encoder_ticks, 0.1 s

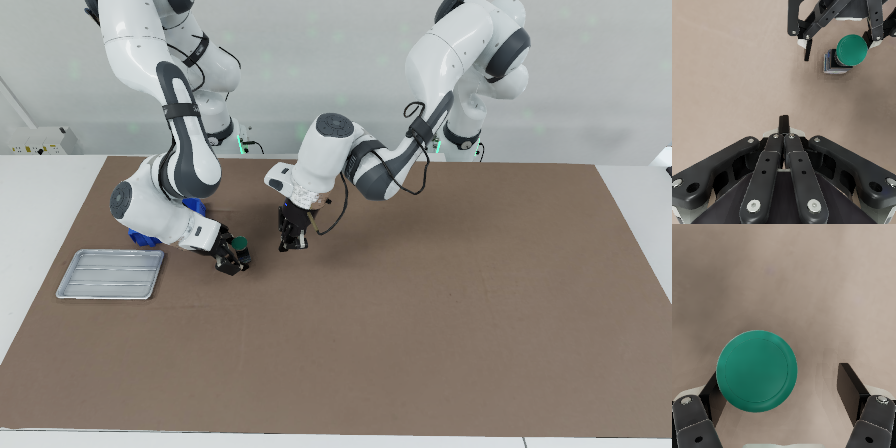R joints -16 16 22 -123 31 127 -126, 514 -256 38, -19 47 -86, 93 38 1, 77. L joints -29 32 -26 -90 8 141 19, 543 -135 125, 15 -34 -93, -92 -39 -1, 0. Camera 1034 -24 881, -60 1 -80, 0 100 1
1867,2224,2303,653,2397,3491,618,77,1718,2412,1753,1020,2144,3649,2260,0

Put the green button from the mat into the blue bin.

1932,2107,2300,577,2234,3561,800,78,1741,2375,1737,974,2113,3656,2291,0
